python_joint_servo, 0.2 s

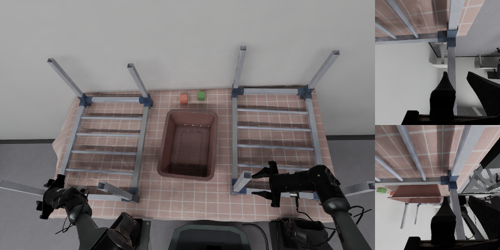R joints -7 62 -25 48 68 65, 141 -165 136, 6 69 -72, -100 8 0, 49. L joints 56 63 -23 93 22 71, 111 583 171, 16 85 -51, -98 18 0, 49. Camera 5 -2 941, 42 9 -90, 0 -100 -9
right.servo_j([-0.124, 1.080, -0.444, 0.843, 1.186, 1.142])
right.gripper.move(0.049)
left.servo_j([0.973, 1.095, -0.402, 1.629, 0.389, 1.245])
left.gripper.move(0.049)

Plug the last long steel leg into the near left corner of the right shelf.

finish()
